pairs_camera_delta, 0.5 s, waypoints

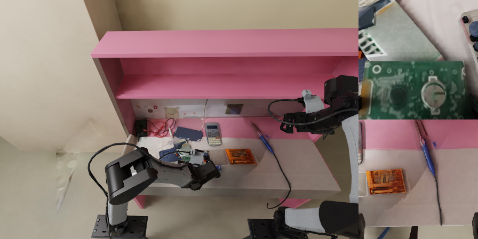R 428 29 618, 3 24 97, 100 3 -3, 98. L 58 225 826, -1 -7 100, 98 19 3, 94. Camera 801, -2 -66 -75

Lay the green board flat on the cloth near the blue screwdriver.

R: position x=+0 y=+0 z=+0 rotation rx=+0.0 ry=+0.0 rz=+0.0 | L: position x=+3 y=+44 z=-39 rotation rx=+4.8 ry=+5.0 rz=-10.0 grip=-3
